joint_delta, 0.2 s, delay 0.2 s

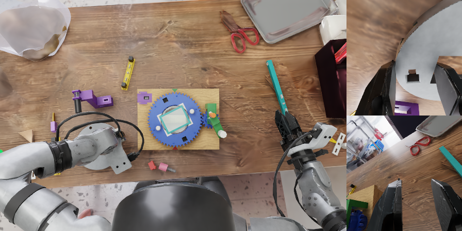R joints 28 -65 14 -13 95 -27 16, 245 -282 129, 96 15 -22, 1 -84 -54, 30. L joints -81 71 -114 -23 32 9 -46, 224 180 14, 18 8 -98, -40 91 0, 40. Camera 106 9 737, 24 -1 -97, -5 -100 0

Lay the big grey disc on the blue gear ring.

R500500500500500500500501 L479526503479495482494460
